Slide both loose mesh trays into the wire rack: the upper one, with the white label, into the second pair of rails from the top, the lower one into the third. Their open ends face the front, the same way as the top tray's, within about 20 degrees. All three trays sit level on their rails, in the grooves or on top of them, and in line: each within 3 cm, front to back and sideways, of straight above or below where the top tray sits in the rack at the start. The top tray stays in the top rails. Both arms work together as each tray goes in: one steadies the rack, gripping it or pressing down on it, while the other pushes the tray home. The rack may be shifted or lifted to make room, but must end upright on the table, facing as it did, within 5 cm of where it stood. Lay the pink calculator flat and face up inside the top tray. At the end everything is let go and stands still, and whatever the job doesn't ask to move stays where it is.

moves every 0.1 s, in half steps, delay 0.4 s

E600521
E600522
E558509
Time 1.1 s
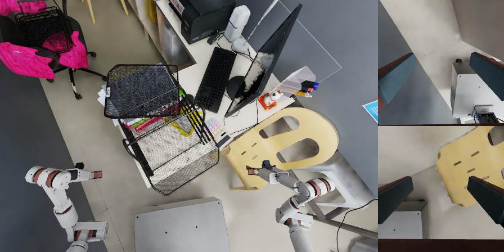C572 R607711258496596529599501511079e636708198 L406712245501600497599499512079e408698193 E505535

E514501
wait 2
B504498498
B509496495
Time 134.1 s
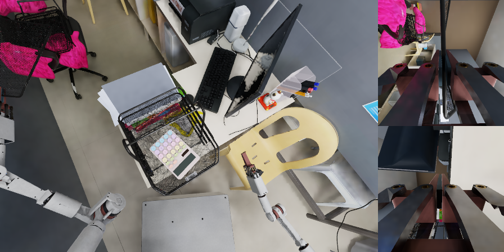C572 R590698272461484590493599515000e674683134 L341648323473501596499400501005e435682208 E520538

B493482502
B492482502
B492481501
B492481501
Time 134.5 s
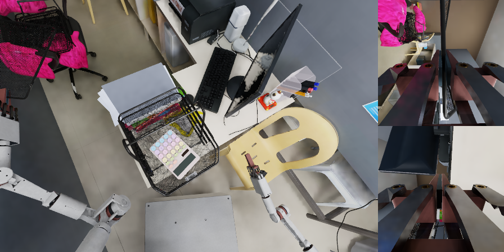C572 R595698271460484590493599515000e679683133 L345648321472501596499400501005e439682207 E520538

B493481501
B493481501
B493481502
B493482502
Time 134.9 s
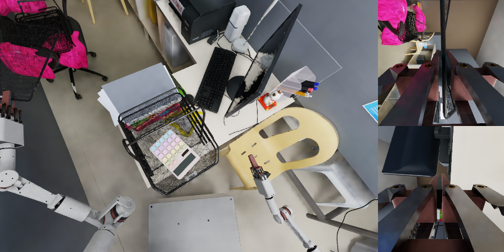C572 R599698270460484590493599515000e684683132 L350648319472501596499400501005e444682205 E520538

B493482502
B493482502
B493482501
B492481501
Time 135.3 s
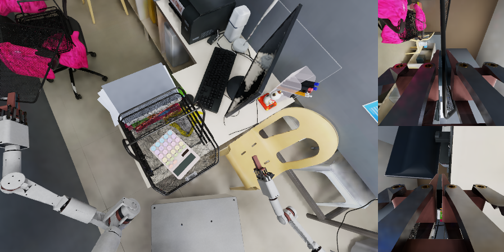C572 R604698269460484590493599515000e689683131 L354648318472501596499400501005e449682203 E520538

B492481501
B492481501
B493481501
B493481502
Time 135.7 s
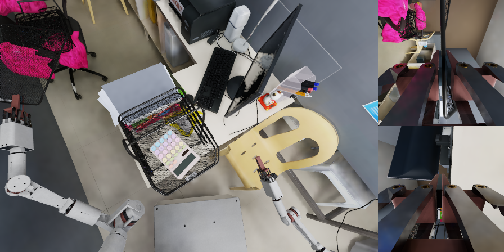C572 R608698267460484590493599515000e694683130 L358648316472501596499400501005e453682202 E520538

B493481502
B493482502
B493482501
B493482501
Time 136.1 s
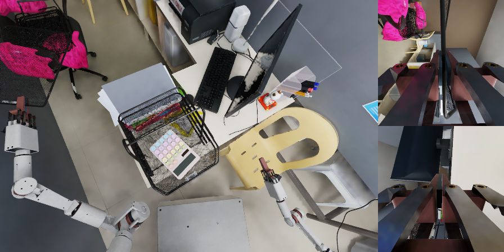C572 R613698266460484590493599515000e698683129 L363648314471501596499400501005e458682200 E520538

B493481501
B492481501
B492481502
B492481502
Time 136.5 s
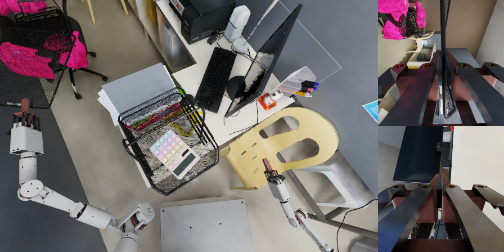C572 R616698265459484590493599515000e703683128 L367648312471501596499400501005e462682199 E520538

B493481502
B493482502
B493482501
B493482501
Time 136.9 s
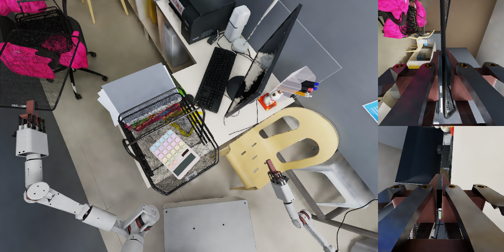C572 R622698264459484590493599515000e708683127 L372648310471501596499400501005e467682197 E520538

B493482501
B493481501
B492481501
B492481502
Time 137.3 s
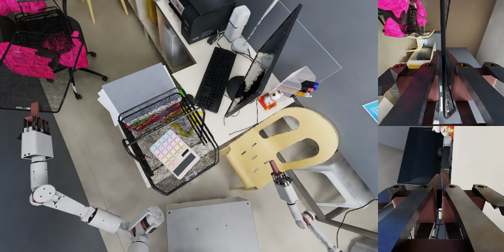C572 R626698263459484590493599515000e713683126 L376648309471501596499400501005e472682196 E520538

B492481502
B493481501
B493481501
B493482501
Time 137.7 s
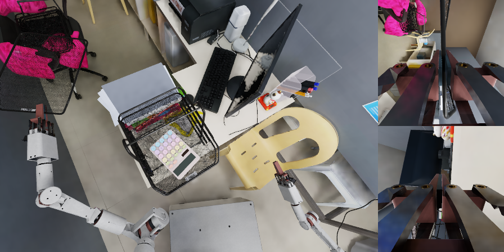C572 R631698262459484590493599515000e718683125 L380648307470501596499400501005e477682194 E520538

B493482502
B493482502
B493482502
B493481501
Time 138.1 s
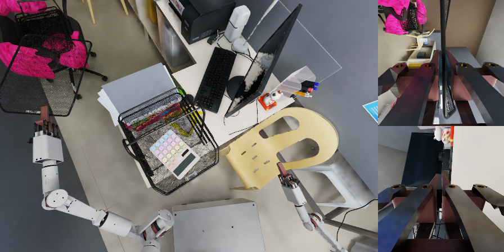C572 R635698260458484589493599515000e723683124 L385648305470501595499400501005e481682193 E520538

B492481501
B492481501
B492481501
B493481502
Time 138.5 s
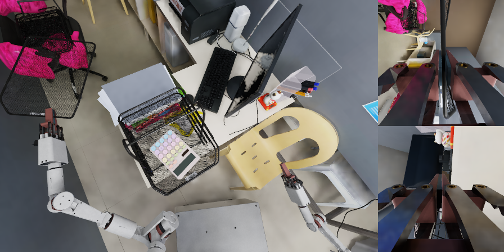C572 R639698259458484589493599515000e728683123 L389648303470501595499400501005e486682191 E520538

B493481502
B493482501
B493482501
B492482502
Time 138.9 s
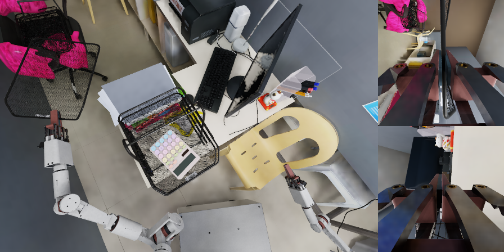C572 R644698258458484589493599515000e732683122 L394648302470501595499400501005e491682190 E520538

B493482502
B492481501
B493481501
B493481501
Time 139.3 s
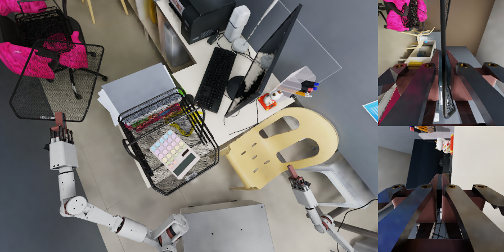C572 R648698257458484589493599515000e737683121 L398648300470501595499400501005e495682188 E520538

B493481502
B493481502
B492482501
B492482501
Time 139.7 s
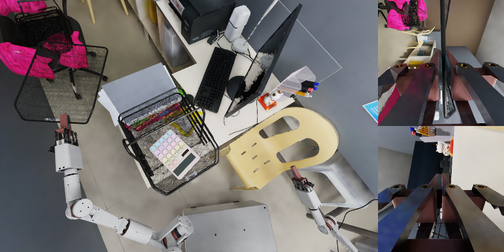C572 R653698256458484589493599515000e742683120 L403648298469501595499400501005e500682187 E520538

B494486501
B496491501
B498495501
hold
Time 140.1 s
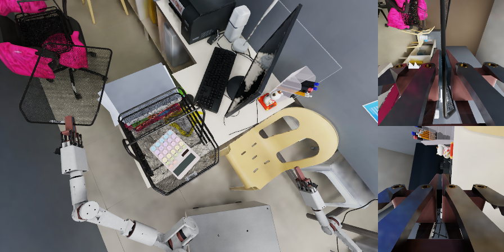C572 R658698255457484589493599515000e747683120 L407648297469501595499400501005e505682185 E520538

hold
hold
hold
R495490496497498496540
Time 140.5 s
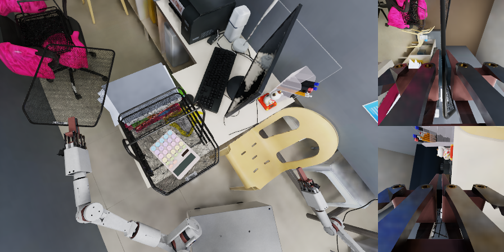C572 R660698254457484589493599515000e750683119 L409648296469501595499400501005e507682185 E520538

R490478493494496495540
R491474491492496494533
R491474491492496494513
R491474491491496496500
R492476494493496496500
R493476492494498495500
R491476491492498494500
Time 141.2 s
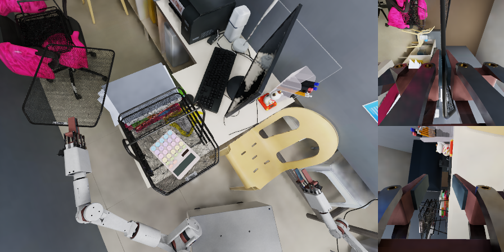C572 R657694253454489588496599510039e751681117 L409648296469501595499400501004e507682185 E520538

R491474491491496496500
R493472492491496496500
R493472492491496496500
R492476494493498496500
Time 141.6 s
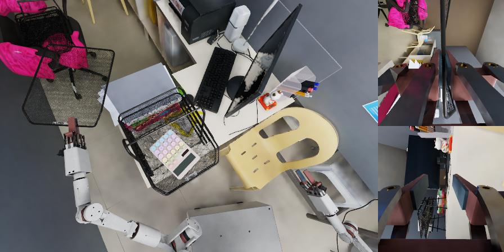C572 R655689251451498587500600503039e751679114 L409648296469501595499400501004e507682184 E520538

R495476493495498496500
R496472489495498497500
R499472488493498496500
R499472488494498495500
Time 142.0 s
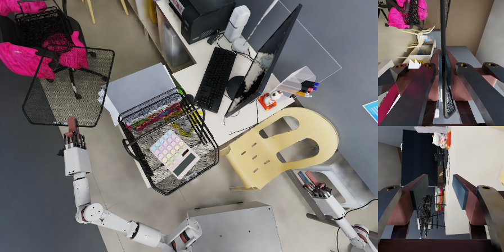C572 R653684249449505586504600496039e749679111 L409648296469501595499400501004e507682184 E520538

R498472490495498496500
R496472489495498497500e469510482
R499478493e468510484
R500478491496500498500
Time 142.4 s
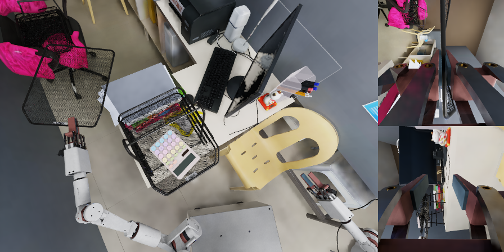C572 R652679247447512584507599491039e745680107 L409648296469501595499400501004e507682184 E520538

R502478487495500497500
R503470488493502501500
R502470487495500497500e467448477
R501470489495500497500
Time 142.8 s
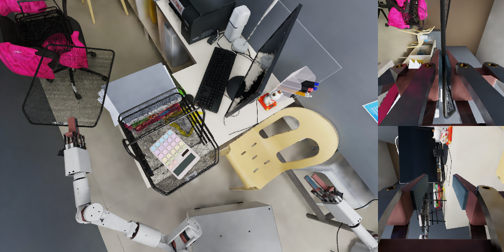C572 R651675245446516582512599488039e737681103 L409648295469501595499400501004e507681184 E520538

R500472487495498497500
R499472488495500497500
R500474487495500496500
R500472487495498496500e503442490
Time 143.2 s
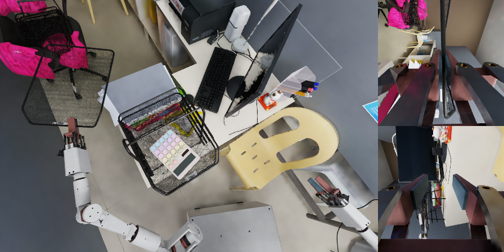C572 R651669242446520582511598484039e724676096 L409648295469501595499400501005e507677180 E520538

R500472487495498497500
R500472487495498497500
R500472487495498496500
R500472487495500496500
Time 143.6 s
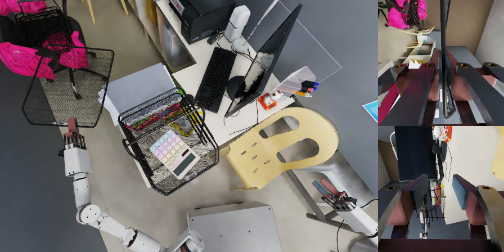C572 R651664240446523581513597481039e723666093 L409648295469501595499400501005e507671176 E520538

R499474488495500497500
R499472488495498497500
R500472487495498496500
R500472487495498496500
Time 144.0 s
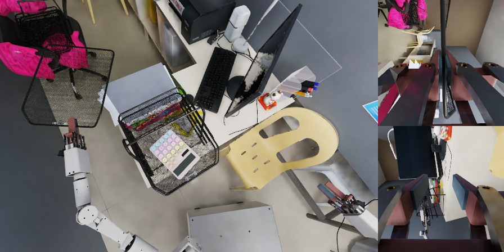C572 R651659237446528579517596477039e723654091 L409648295469501595499400501005e506663171 E520538

R500472487495498497500
R502472487495500497500
R500472487495500497500e484446488
R500472487495498497500
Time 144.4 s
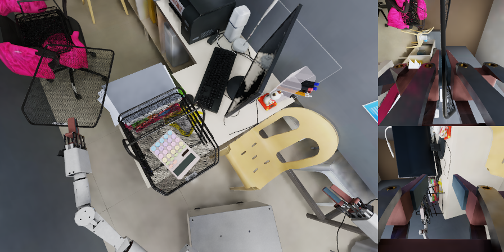C572 R651654234446533577520595474039e723644089 L409648295469501595499400501005e504656166 E520538

R501482494
R501494498
hold
hold
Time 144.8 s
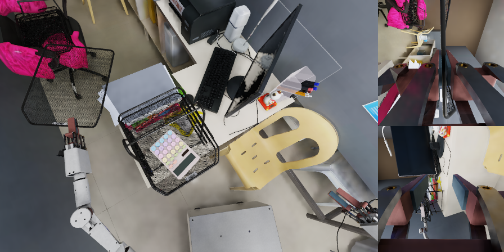C572 R651648231446537575522593470039e721635087 L409648295469501595499400501005e502650162 E520538

hold
Re486502497 L499500497e498502495
Re486502497 L497502488501496503497e502506483
L496504471502490505497e510512467
L497508456503486508497e516518450
L499510444503482508497e517520433
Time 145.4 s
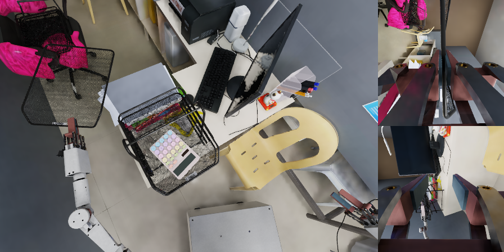C572 R651647231446537575522593471039e721632087 L409648295469501595499400501005e502648160 E520538

L503516430504478506497e521522421
L507516417504478506497e526520410
L510518402504476506497e528516402
L513520391505472504497e529512396
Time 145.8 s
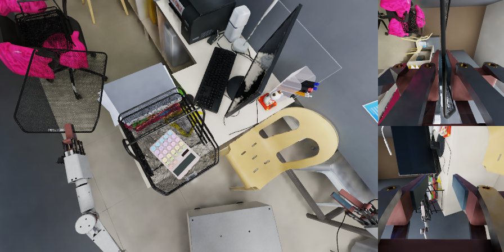C572 R651647231446537575522593470039e719633087 L407648286458497591505400499005e504651150 E520538

L516526381503472499497e536504395
L519530374502472496497e534498394
L517528366501470494497e529492394
L519532365499470493497e529486399
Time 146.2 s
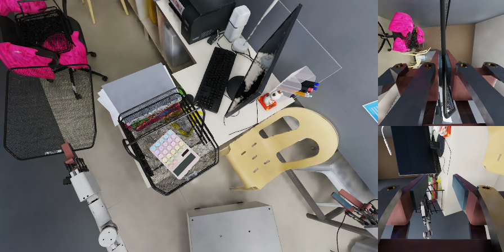C572 R651647231446537575522593470039e719633087 L407651266441491581510401496004e509655131 E520538

L520532367499472493497e528482407
L519532374497474492497e524480414
L517528388495476491497e522478428
L514524407495480491497e517480442
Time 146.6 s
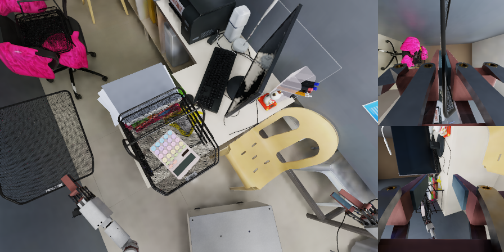C572 R651647231446537575522593470039e720633087 L410655241426492567508400497005e515654112 E520538

L512518430496486494497e512484457
L507510459497492496497e509490473
L503502484e505494489
hold
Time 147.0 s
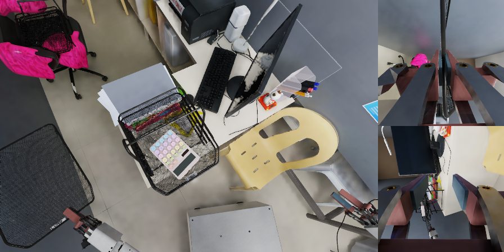C572 R651647231446537575522593470039e720633087 L413661216414498551502400500004e519650096 E520538

hold
hold
hold
Re489502499 L505506494e495496491
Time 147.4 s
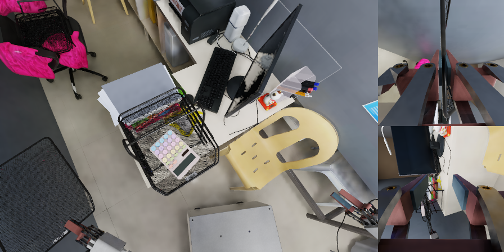C572 R651647231446537575522593470039e719633086 L415663208412501547500400501004e521648091 E520538

Re487502498 L522526477497500501497e488488470
L549550455490502502497e483478443
L574568430488502503497e479466421
L598572403489504504497e473452405
L619564384491508505497e470440394
L634552367495510502497e468428393
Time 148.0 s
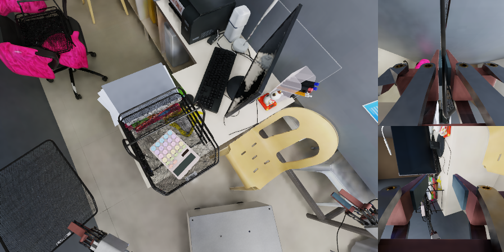C572 R651647231446537575522593470039e718633086 L420668204412501547501400504005e518646084 E520538

L644532356499514502497e468420397
L644510352503516499497e470416405
L632492357504516495497e473418418
L612478375508514493497e478426436
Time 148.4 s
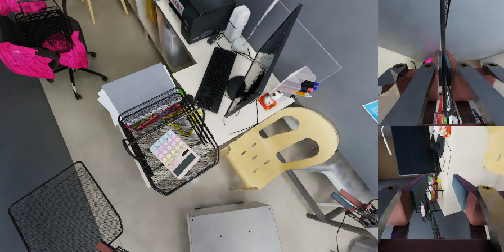C572 R651647231446537575522593470039e718633086 L440679184413501549504400508005e514637068 E520538

L585476403506510492497e484442455
L550484442503506495497e491464473
L520494477e496486489
L504498495
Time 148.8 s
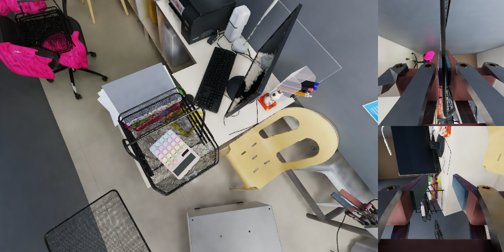C572 R651647231446537575522593470039e718633086 L471679151419500559502400502005e508620049 E520538

hold
hold
hold
L515508505e509512509
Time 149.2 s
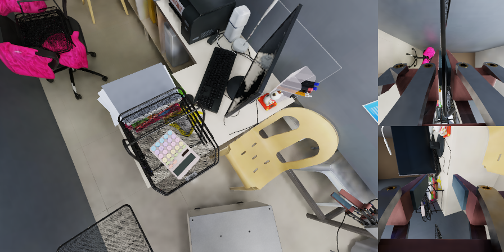C572 R651647231446537575522593470039e718633086 L478677144421501561499400501004e507615045 E520538

L559532520496496498497e535544533
L619556549495492497497e566584570
L675556588496494494497e593610610
L713534624e607612641
L732496649504504497497e614602667
L724456656508508502497e610578676
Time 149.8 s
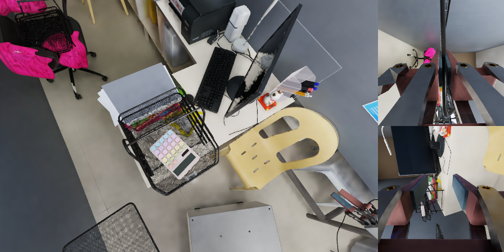C572 R651647231446537575522593470039e718633086 L489683148419502558500400504004e514623053 E520538

L695428642512510503497e595550666
L649422610513510504497e573526634
L587442567510506503497e544510584
L536476527e517502533
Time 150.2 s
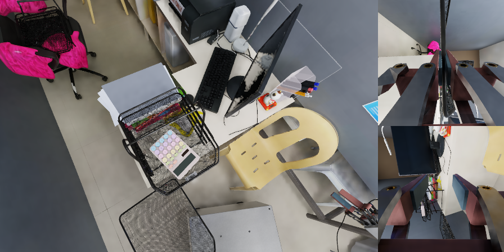C572 R651647231446537575522593470039e718633086 L535684175420503559500400504005e534642081 E520538

L508494506
hold
hold
hold
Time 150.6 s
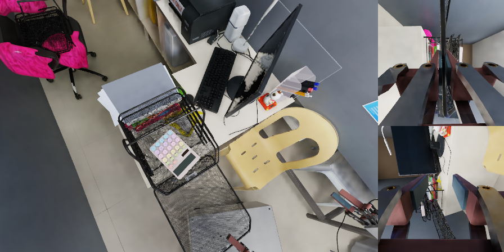C572 R651647231446537575522593470039e718633086 L556673190422498563502400498005e545647101 E520538

R493498505e488508505
R474498521500498504500e481524526
R448496539500496509500e474544554
R419490556501494512500e467560582
R395480569502492514500e459568607
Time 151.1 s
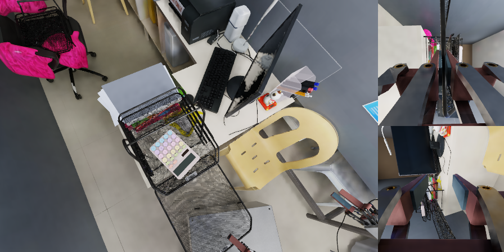C572 R651648231446537575522593470039e717634087 L556673190422498563502400498005e546647102 E520538

R375468579505488513500e454568631
R361456584505484512500e449562651
R351446581505484509500e444550664
R351436577506484505500e443534668
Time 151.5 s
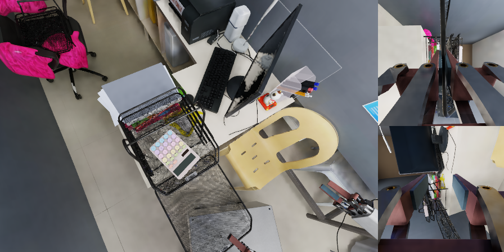C572 R636647242440533573516594470039e710644104 L556673190422498563502400498005e546647102 E520538

R353428569509484500500e444516669
R366428560511486496500e449500660
R385432549512488495500e456488641
R408444538510490494500e463482618
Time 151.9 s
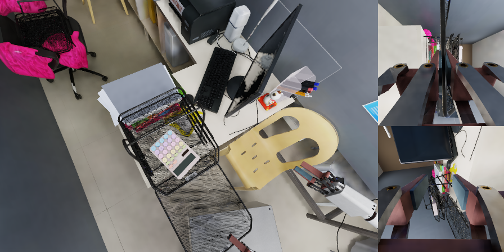C572 R606638258431527567513596474039e700654134 L556673190422498563502400498005e546647102 E520538

R431454527507492495500e470482588
R461470516504496497500e481486553
R486486506e492494521
R497496501
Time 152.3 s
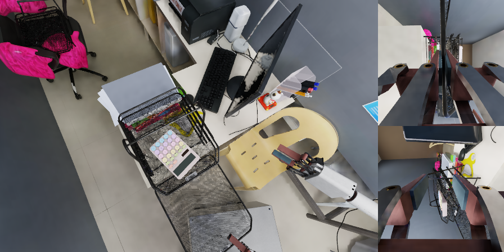C572 R582625268426526562519597482039e691654162 L556673190422498563502400498005e546647102 E520538

hold
hold
hold
R489500504e495498506
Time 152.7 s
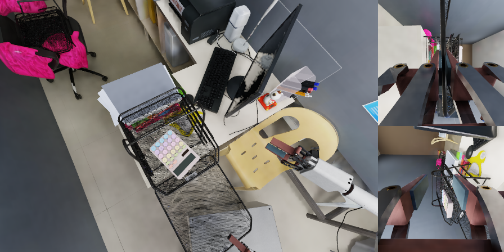C572 R577621271425526561520597484039e688652171 L556673190422498563502400498005e546647102 E520538

R456500512496498505500e481490526
R414498520492496507500e465480554
R380496526489494508500e450466576
R354496527488494507500e438454590
R345500527488494505500e430440597
R343500526492494503500e429428596
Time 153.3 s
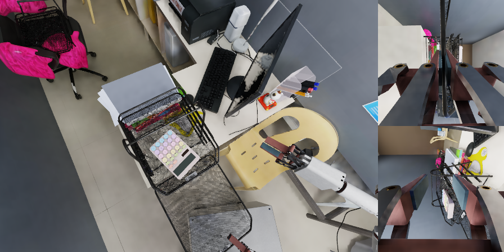C572 R568623273424526559518596480039e683650177 L556673190422498563502400498005e546647102 E520538

R356504530e428420592
R374502534500500496500e433414583
R399502538503502495500e437416570
R425496539505502494500e450426553
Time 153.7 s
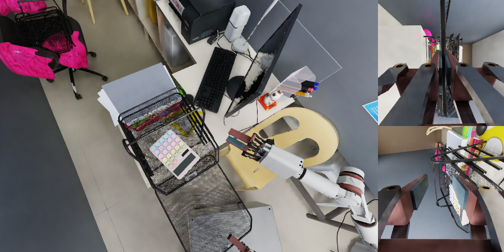C572 R537624279421528554514595471039e670639195 L556673190422498563502400498005e546647102 E520538

R452498534505504494500e461440539
R472494522e478464523
R488496507e491486509
hold
